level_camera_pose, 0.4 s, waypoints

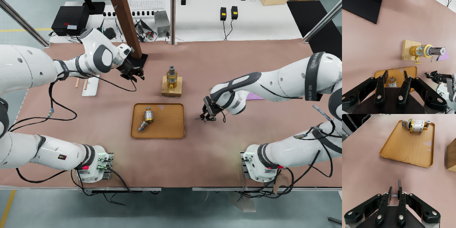R 212 897 313, -46 87 -17, -30 2 95, 24. L -205 711 498, 40 91 0, 91 -40 1, 52. Camera 935, -1 94 35, 100 1 0
R553724328454587483470502595024 L449678374540591500591460501052

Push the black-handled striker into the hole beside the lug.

R550728330452587485470500595024 L449678374541591500591459501052
